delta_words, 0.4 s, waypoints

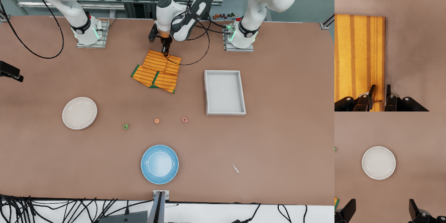R -553 513 290, -1 100 9, -100 -1 -1, 89. L 4 907 722, 2 100 0, 30 0 95, 23. Camera 930, 1 95 32, 100 -1 0

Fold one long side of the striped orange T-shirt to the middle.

L left 7 down 11 away 1 tipleft 1 close 1
